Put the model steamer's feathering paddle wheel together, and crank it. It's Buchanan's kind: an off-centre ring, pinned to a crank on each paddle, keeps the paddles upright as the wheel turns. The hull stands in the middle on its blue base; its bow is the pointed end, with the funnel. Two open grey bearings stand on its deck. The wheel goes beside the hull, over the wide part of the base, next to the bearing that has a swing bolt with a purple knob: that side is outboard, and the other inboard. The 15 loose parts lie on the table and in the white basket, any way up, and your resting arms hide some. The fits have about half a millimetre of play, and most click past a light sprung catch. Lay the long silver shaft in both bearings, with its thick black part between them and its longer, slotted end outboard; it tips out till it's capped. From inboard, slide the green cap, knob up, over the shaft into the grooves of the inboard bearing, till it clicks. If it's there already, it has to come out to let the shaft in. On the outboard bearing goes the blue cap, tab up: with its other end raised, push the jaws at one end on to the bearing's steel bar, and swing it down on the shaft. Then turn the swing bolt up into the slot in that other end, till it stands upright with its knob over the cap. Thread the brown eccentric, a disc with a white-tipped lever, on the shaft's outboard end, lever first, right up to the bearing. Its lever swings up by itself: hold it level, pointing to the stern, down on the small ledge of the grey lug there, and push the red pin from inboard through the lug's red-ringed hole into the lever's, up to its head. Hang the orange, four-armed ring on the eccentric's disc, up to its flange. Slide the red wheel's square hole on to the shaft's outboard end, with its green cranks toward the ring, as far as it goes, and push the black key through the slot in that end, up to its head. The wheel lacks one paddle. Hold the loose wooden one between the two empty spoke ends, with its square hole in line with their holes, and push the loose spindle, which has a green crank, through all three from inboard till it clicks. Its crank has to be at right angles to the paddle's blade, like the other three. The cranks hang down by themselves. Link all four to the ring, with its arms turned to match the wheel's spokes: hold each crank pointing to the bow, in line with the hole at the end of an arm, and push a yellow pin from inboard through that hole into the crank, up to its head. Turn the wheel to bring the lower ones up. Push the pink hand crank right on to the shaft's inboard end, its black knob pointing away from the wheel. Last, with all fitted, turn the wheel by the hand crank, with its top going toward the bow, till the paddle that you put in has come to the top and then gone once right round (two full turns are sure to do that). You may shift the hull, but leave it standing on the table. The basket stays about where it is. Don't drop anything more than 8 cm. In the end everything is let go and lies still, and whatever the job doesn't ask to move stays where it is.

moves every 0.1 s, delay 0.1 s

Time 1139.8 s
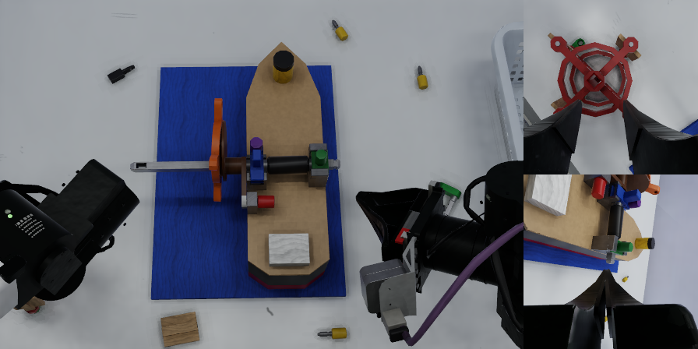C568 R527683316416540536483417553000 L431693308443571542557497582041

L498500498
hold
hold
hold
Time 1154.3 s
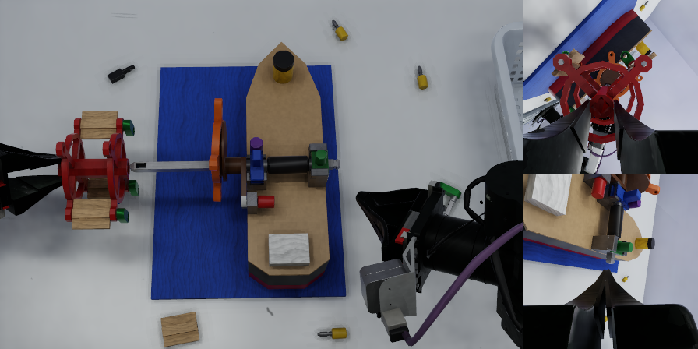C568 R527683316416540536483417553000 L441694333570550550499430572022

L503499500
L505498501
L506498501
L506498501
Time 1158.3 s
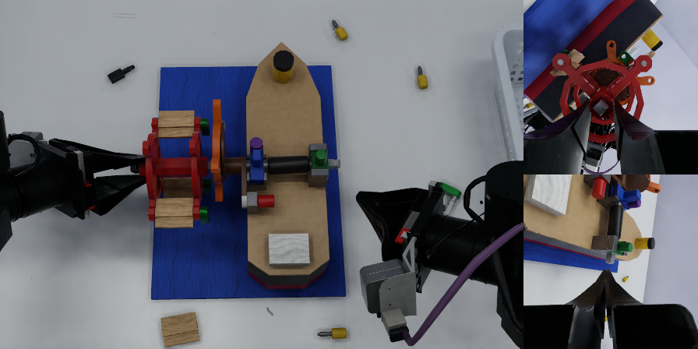C568 R527683316416540536483417553000 L465693333570549551497430571022

L507501503
L506501503
L504501503
L502501502
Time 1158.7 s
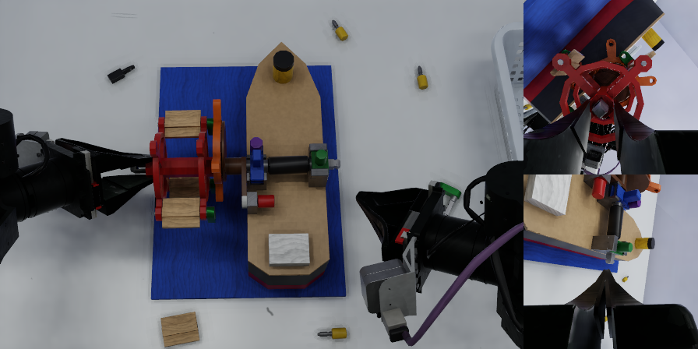C568 R527683316416540536483417553000 L467693333570549551497430571022

L502501502
L502501502
L502501502
L502501502
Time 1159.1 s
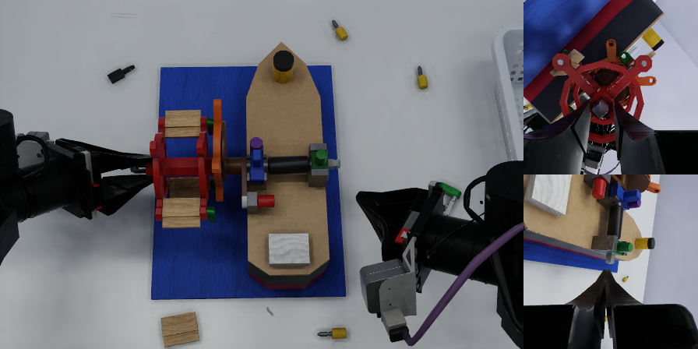C568 R527683316416540536483417553000 L467693333570549551497430571022

L502501502
L502501502
L502501502
L501500502
L501500502
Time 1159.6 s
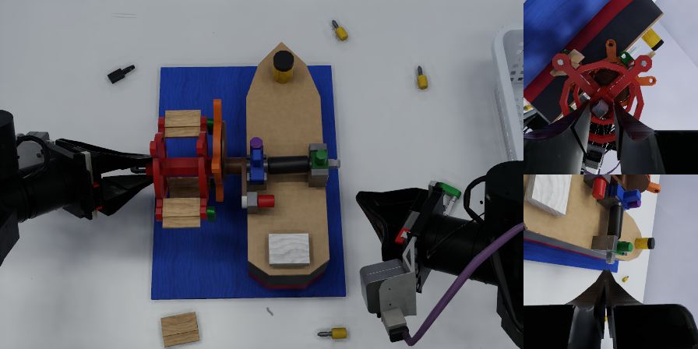C568 R527683316416540536483417553000 L467693333570549552497429571022

L501500502
L502500502
L502501502501500500521
L501500502501500500521
L501500502501500500520
L497503503
L496504503
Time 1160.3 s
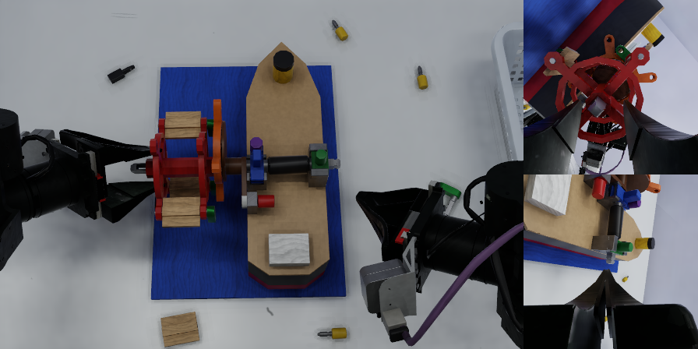C568 R527683316416540536483417553000 L469692333571548551498428570041

L495504503
L495504503
L488501499
L480497495498498502500
L475495492
L472493489
L473496489
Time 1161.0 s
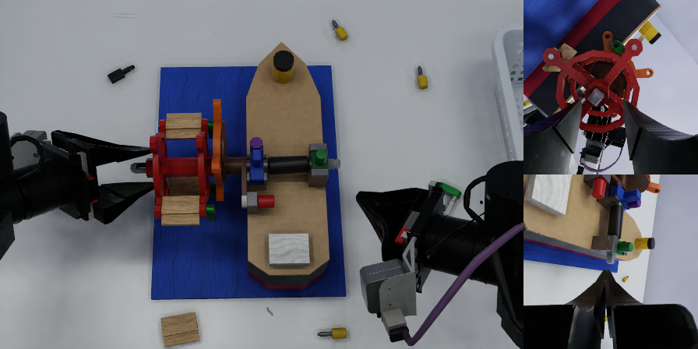C568 R527683316416540536483417553000 L466690332571547552496428569041

L475500490497500503500
L477502492499501505500
L478500495501502506500
L479497500505504510488
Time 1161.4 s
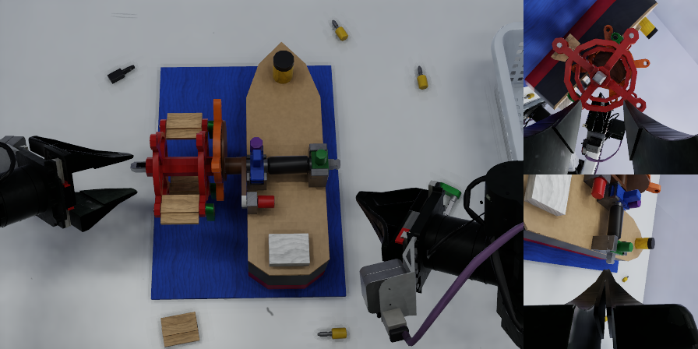C568 R527683316416540536483417553000 L461689329572547551497428570041

L480494505509506512488
L480494509513509516491
L480496510514511518500
L480500511514512520500
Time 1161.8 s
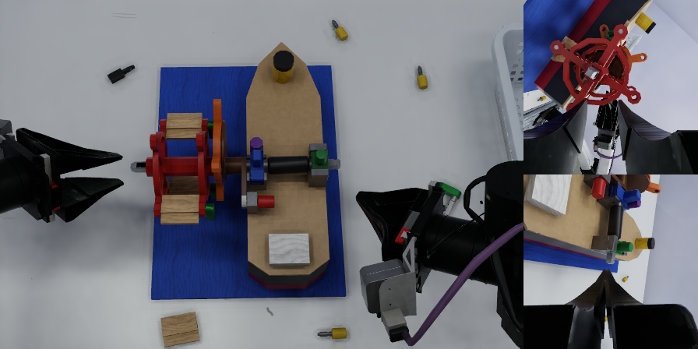C568 R527683316416540536483417553000 L458685330571547552508422562030

L480503511514513520500
L480506511514513520500
L480507512514513521500
L481507513514513521500
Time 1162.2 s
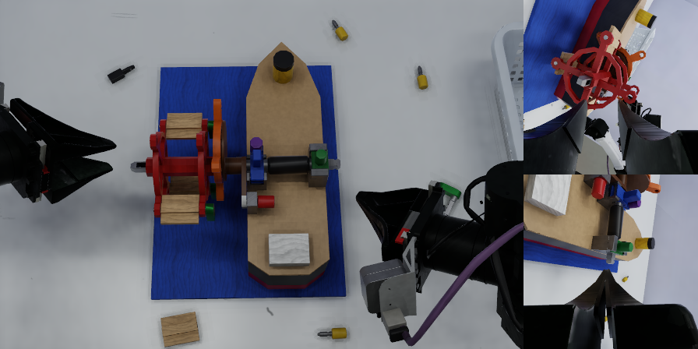C568 R527683316416540536483417553000 L455683334571550550529415543030

L481506513515514521500
L480507514515514522500
L480509515514514522500
L479510515513513522500
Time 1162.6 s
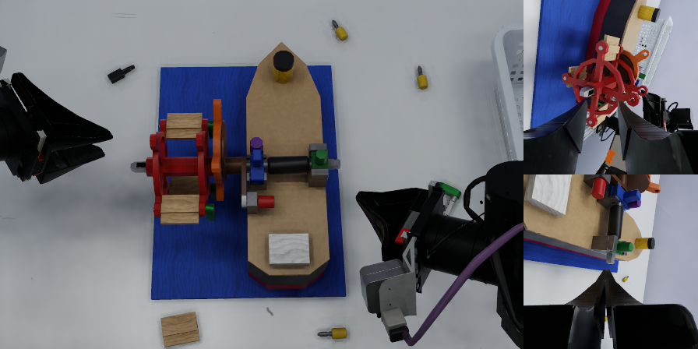C568 R527683316416540536483417553000 L454681338571551548547414522030

L480511514512511520500
L481512511510510518500
L482512509508508517500
L483511510507507516500
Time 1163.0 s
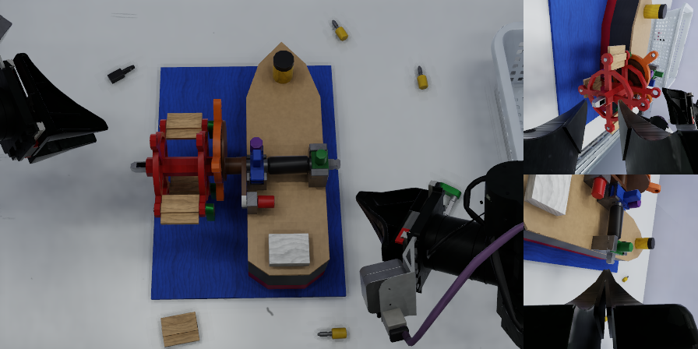C568 R527683316416540536483417553000 L452682341571553547557418506030

L483510510506507515500
L483509510506507514500
L484509508503504512500
L485509504501502510500
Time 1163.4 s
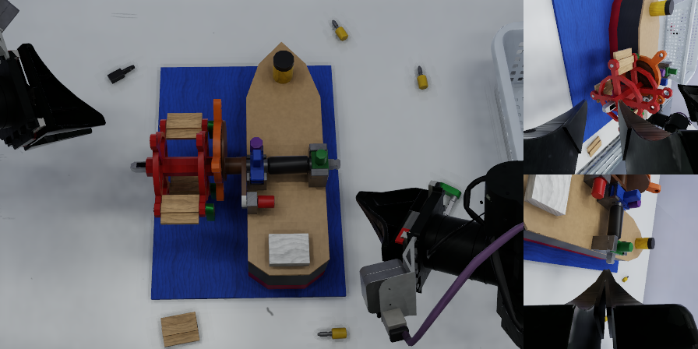C568 R527683316416540536483417553000 L452682344570555546564423494030

L486509502499500508500
L487508502498499506500
L487508502498498506500
L487507502498498506500
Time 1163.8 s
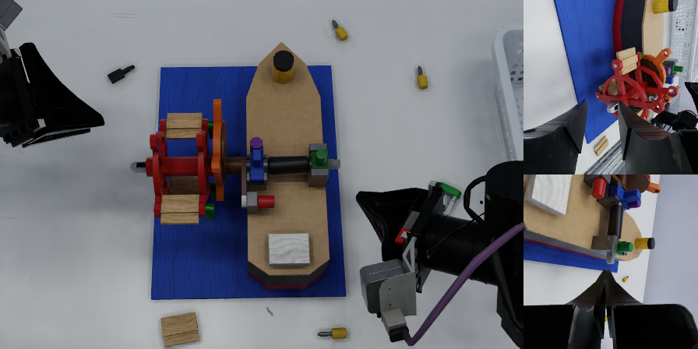C568 R527683316416540536483417553000 L451682344570555545566425491030

L487507502498498506500
L487507502498498505500
L487507502497498505500
L487507502497498505500
L487507502497498505500
L487507503498498505500
L487507503498498505500
L488506502498498505500
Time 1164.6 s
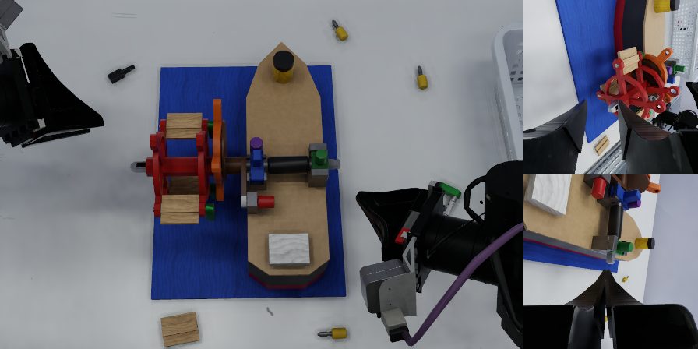C568 R527683316416540536483417553000 L451683344569556545566426490030

L488506501498498504500
L489505502498497504500
L489504502498497504500
L489504502498497504500
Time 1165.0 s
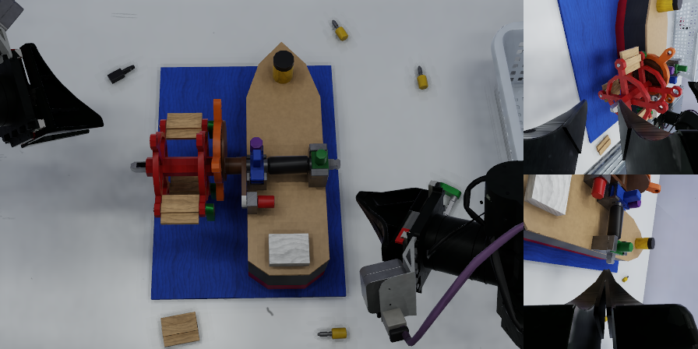C568 R527683316416540536483417553000 L451683344569557545567426491030

L489504502498498503500
L490504502498498503500
L490504502498498503500
L490504502498498503500
L490504502498498503500
L490504502498498503500
L490504502498498503500
L490504502498498503500
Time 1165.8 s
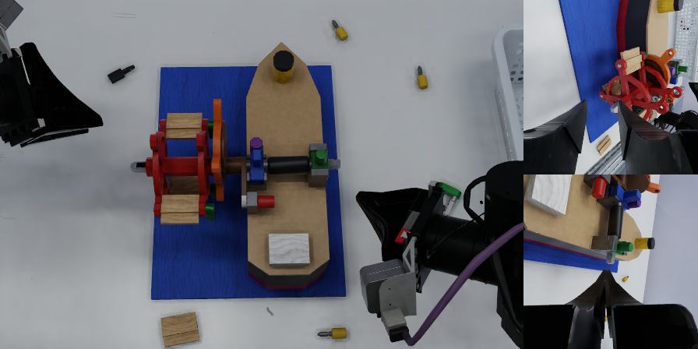C568 R527683316416540536483417553000 L451683344569557545567427491030

L490504501499498503500
L492504500499498502500
L495503499
L498502499
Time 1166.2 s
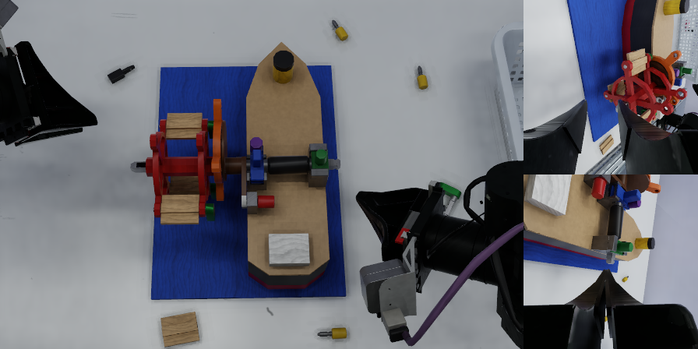C568 R527683316416540536483417553000 L449684345567559545569428492030

L498501499
L498501499
L498501500
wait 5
L497501506504504505500
L495502511509509509500
L494502516513514513500
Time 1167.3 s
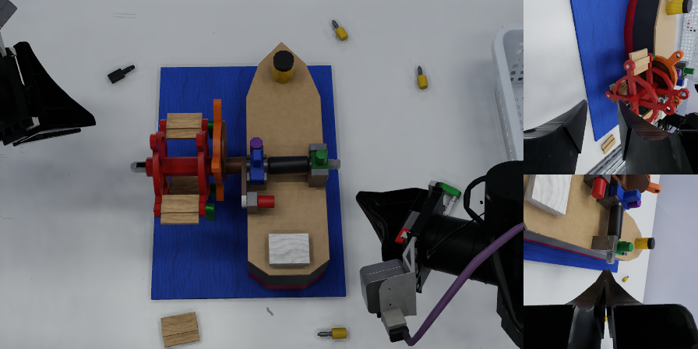C568 R527683316416540536483417553000 L448684346566560545570429491030

L494503517515517515500
L494504517515518516500
L496505516515519516500
L497506516515520517500
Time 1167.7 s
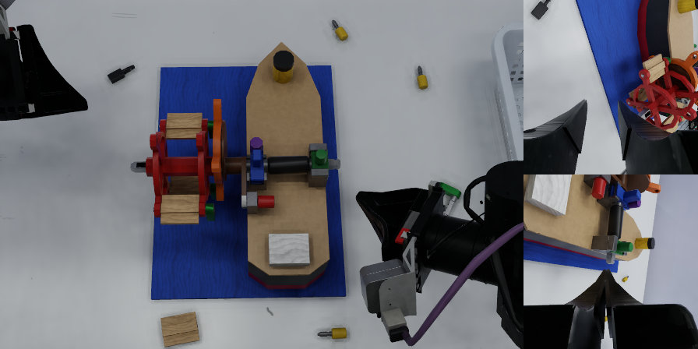C568 R527683316416540536483417553000 L445685353564562545577443470030

L499507516515521517500
L500508517514521516500
L500508517514520516500
L500510517513519515500
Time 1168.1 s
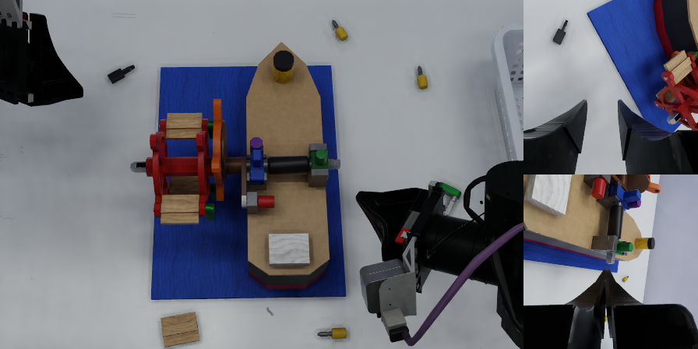C568 R527683316416540536483417553000 L443686358563565543577459451030

L501510516513519514500
L503510516512518513500
L504511516511517512500
L505512516510516511500
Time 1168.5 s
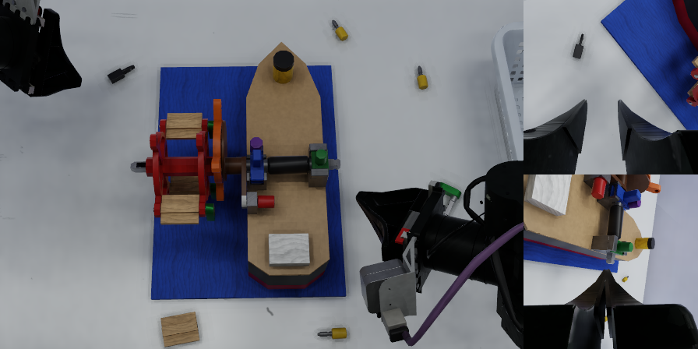C568 R527683316416540536483417553000 L442689364561568541571475435030

L506513516510515510500
L506515515509514509500
L508516515508513509500
L509517517508512508500
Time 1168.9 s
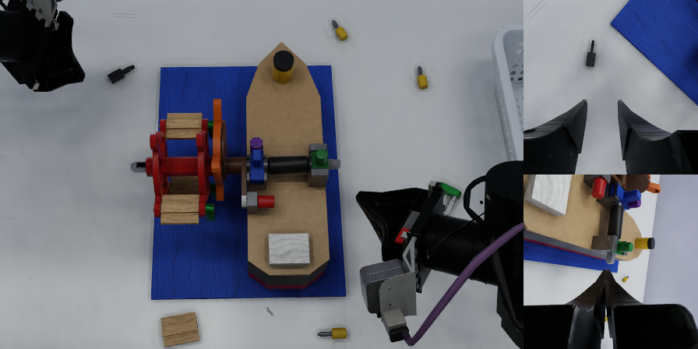C568 R527683316416540536483417553000 L442694368560570538564487424030

L511518518508511507500
L511519517508509505500
L512518515507507504500
L510513513506505503500
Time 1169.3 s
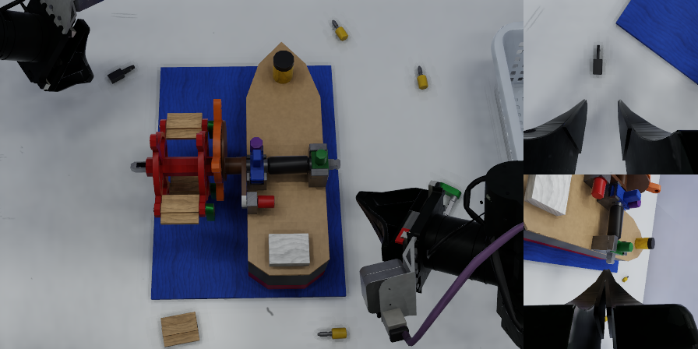C568 R527683316416540536483417553000 L444701372559572536557494418030

L510511510505503501500
L511510507503502500500
L510510506
L511511503
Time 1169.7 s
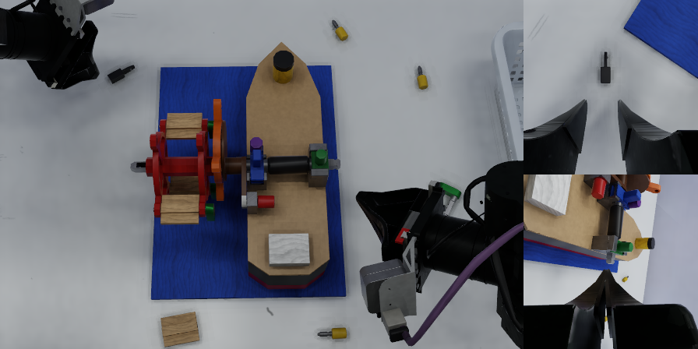C568 R527683316416540536483417553000 L445703375559572538555499417030

L511512501
L511512500
L510511500
L510512498
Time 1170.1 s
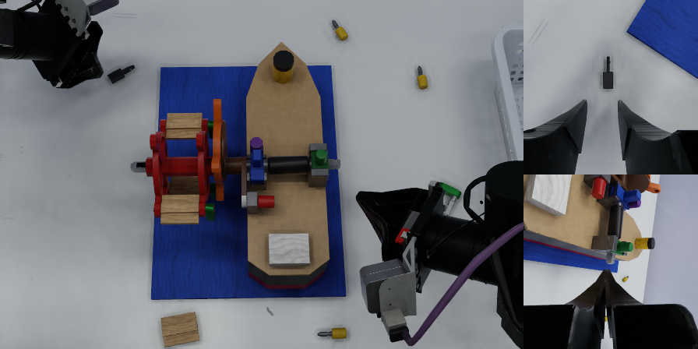C568 R527683316416540536483417553000 L446705376559571538555500416030

L510512497
L509511496
L509510495
L508510494
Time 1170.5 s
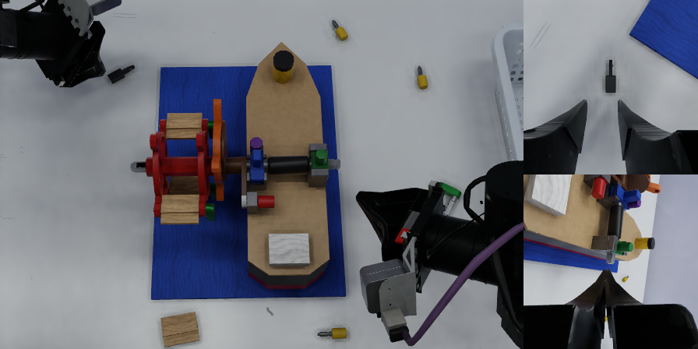C568 R527683316416540536483417553000 L446706377559571539554501416030

L508509494
L508509494
L508509493
L508509493
L508510493
L508510493
L508510493
L509510493
L508510493
L507508494
L506506495
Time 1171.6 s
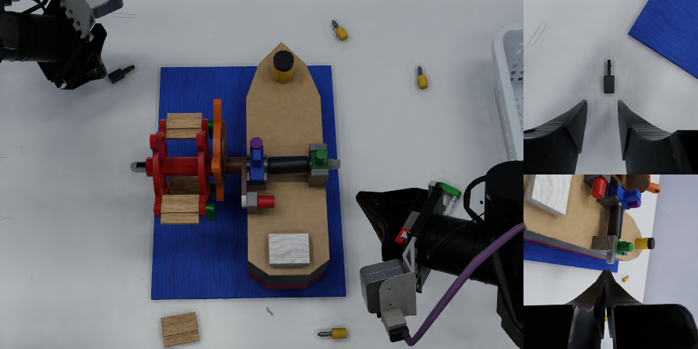C568 R527683316416540536483417553000 L447707377559571538554501416030

L506506496
L505506496
L505506495
L505506495
L505506495
L505506495
L505506495
L505505496
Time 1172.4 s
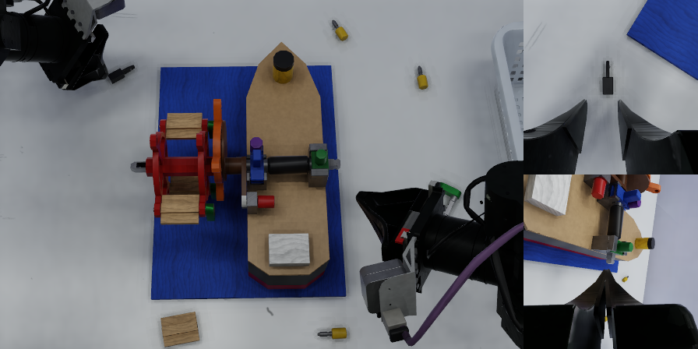C568 R527683316416540536483417553000 L447707376559571538554501416030

L504502498
L502500500
hold
hold
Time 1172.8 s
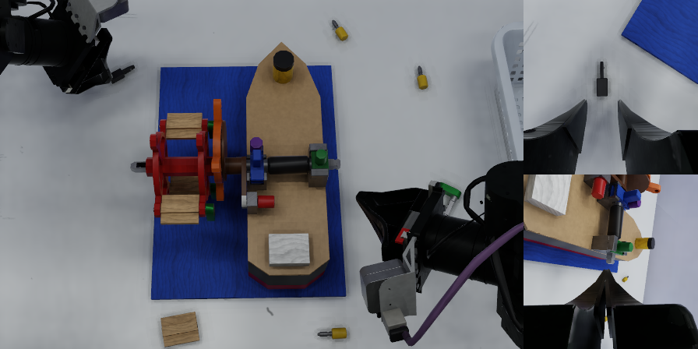C568 R527683316416540536483417553000 L448708376559571537554499416030

hold
L501505501
L502510502
L503513503499500500500
L504515502
L504512502
L503506503
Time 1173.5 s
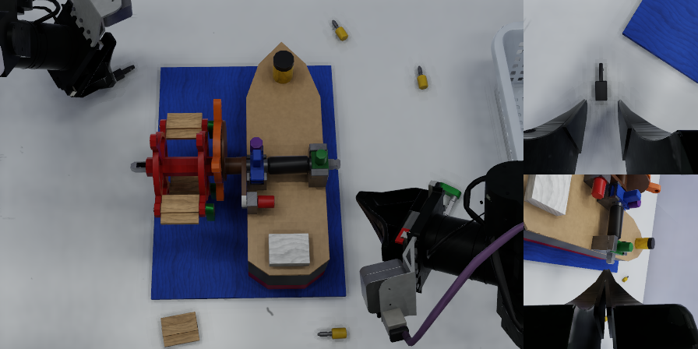C568 R527683316416540536483417553000 L449712376559572536554498416030

L502504503
L502506503
L502509502500501500500
L502509501
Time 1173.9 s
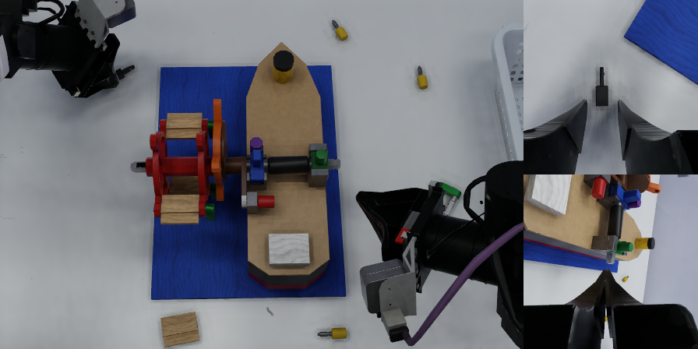C568 R527683316416540536483417553000 L450714377560571537554498416030

L501507500
L501502501
hold
hold
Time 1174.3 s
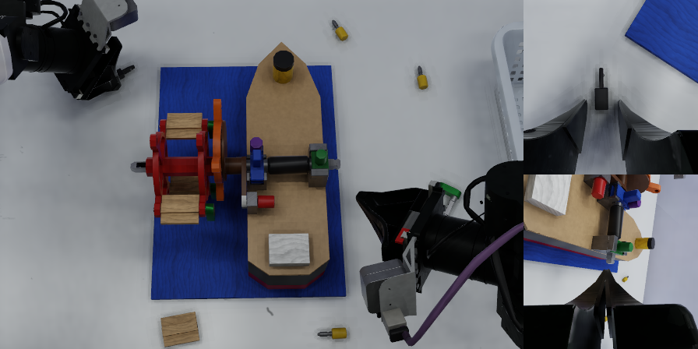C568 R527683316416540536483417553000 L450716377560572536554498416030

L501500500500501500470
L501500501500501500470
L501500500500501500480
L501500500500501500489
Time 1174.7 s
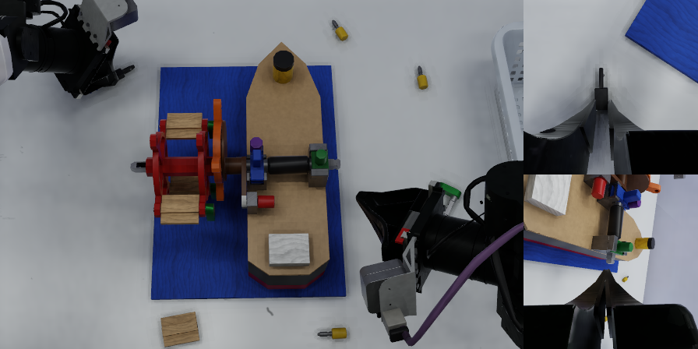C568 R527683316416540536483417553000 L450716377560572536554498416012

L501500500500501500489
L501500500500501500489
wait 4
L500493500
L499486500500500501490
L499480500
L499475501
L499474502500498500490
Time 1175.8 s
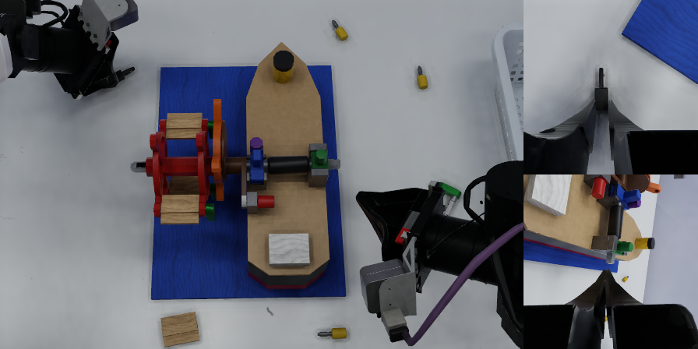C568 R527683316416540536483417553000 L450715376560573534554496416012

L499474503499496499490
L500474502495493497490
L501474501492490496490
L501476500488486494490
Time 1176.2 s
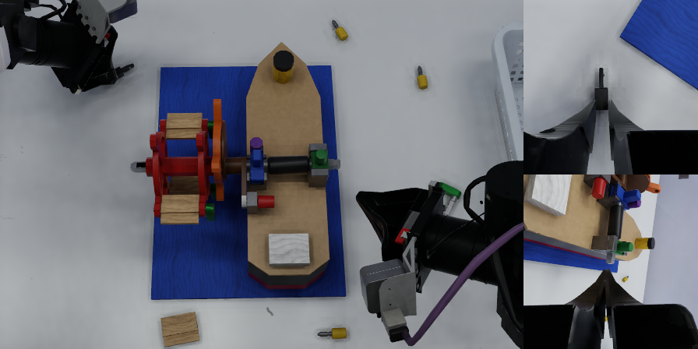C568 R527683316416540536483417553000 L450712376560573533555492417012

L502481497484483493490
L502487493480481492490
L502491492478480492490
L501493491477479492490
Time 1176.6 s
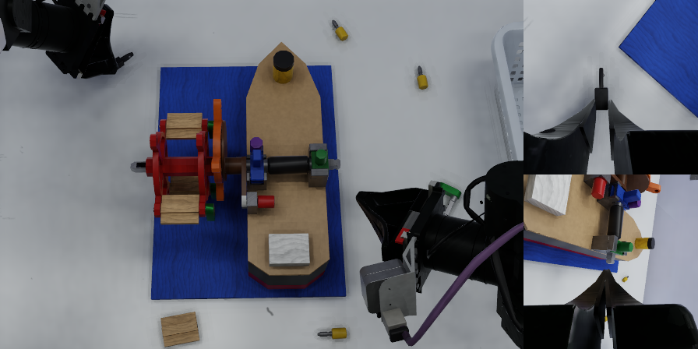C568 R527683316416540536483417553000 L451707377560574531564479426012

L499492491478478493490
L499491491478478493490
L499491491478478493490
L499490492478478494490
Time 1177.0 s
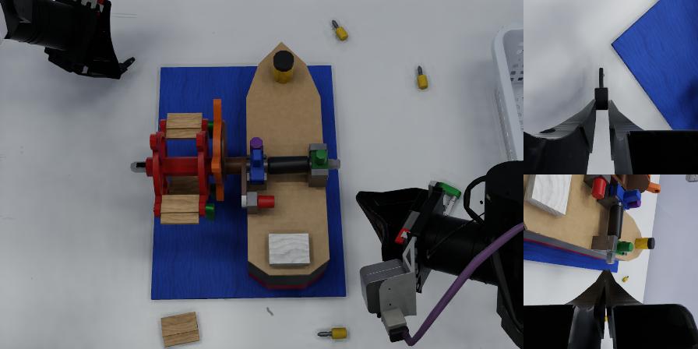C568 R527683316416540536483417553000 L452707375559576526574462444012

L499491491478478494490
L498491491478477494490
L497491491478477494490
L497491492478477495490
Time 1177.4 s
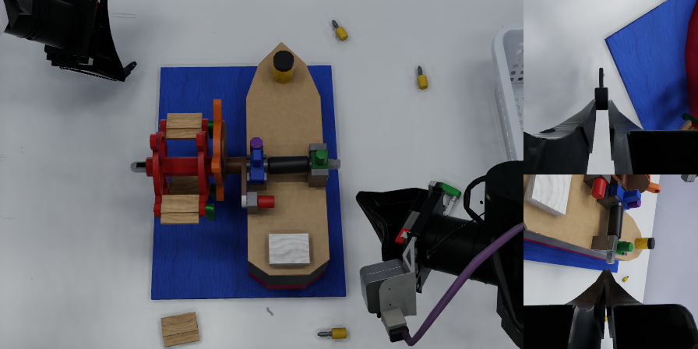C568 R527683316416540536483417553000 L454706372559578521580447470012

L496490492478477495490
L495490492478477496490
L494490491478476496490
L494490492478476496490
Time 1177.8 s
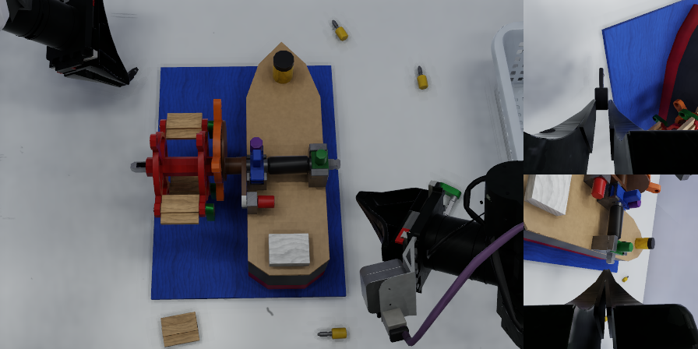C568 R527683316416540536483417553000 L455705371559579517581441492012

L494491492478476496490
L494491492478476496490
L495490491478476496490
L495489491479477497490
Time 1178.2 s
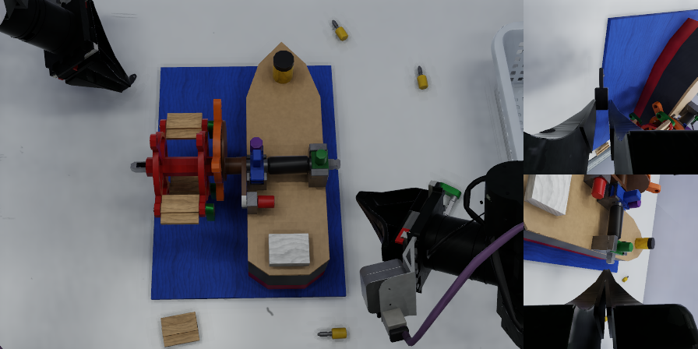C568 R527683316416540536483417553000 L455704368559580511577440523012

L495489491479478497490
L494490493484482498490
L494491496489487498490
L493492499494491499490
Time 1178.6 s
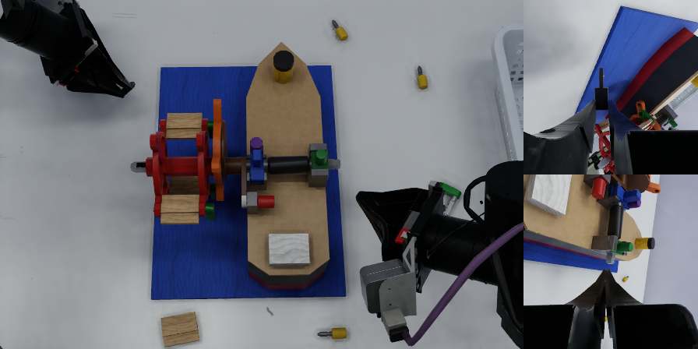C568 R527683316416540536483417553000 L455704366559581508572444542012

L494492499496494500490
L494493499498495500490
L493493499498496500490
L493493500499497500490
